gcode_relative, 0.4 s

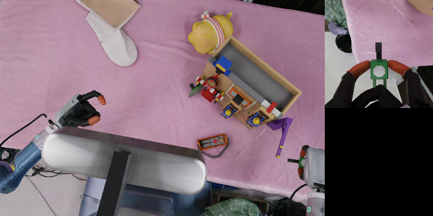R 313 -436 220, 10 -18 -98, 100 2 10, 29, tips 28 103 115, 23 127 139, 4 69 73, -14 77 67, -32 79 67. L 334 159 311, 9 -91 42, 95 -4 -30, 37, tips -17 92 121, -3 124 150, 7 71 81, 25 77 72, 45 80 77. Camera 228 -36 1111, 18 4 -98, 20 -98 0

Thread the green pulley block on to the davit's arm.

T1 G91 G1 X-15.0 Y10.1 Z19.5 A-7.8 B-2.2 C14.3 S0.0
T2 G91 G1 X0.0 Y0.0 Z0.0 A0.0 B0.0 C0.0 S40.5
